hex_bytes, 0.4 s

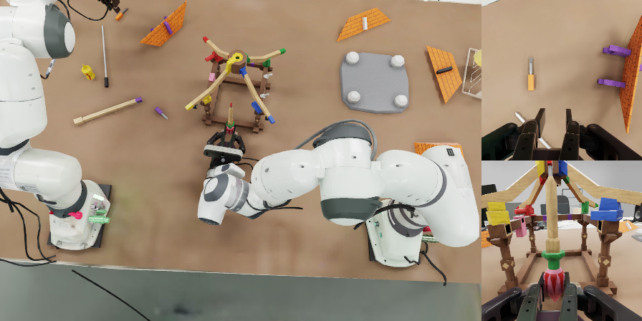R -18 1134 544, 17 16 97, 98 1 -17, 26. L -474 1085 1032, 20 98 3, 86 -16 -49, 32. Camera 1205, 2 94 35, 100 -2 0

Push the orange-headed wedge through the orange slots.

7FD8008098017F7803FFF86C5C192B9E28E682AA32
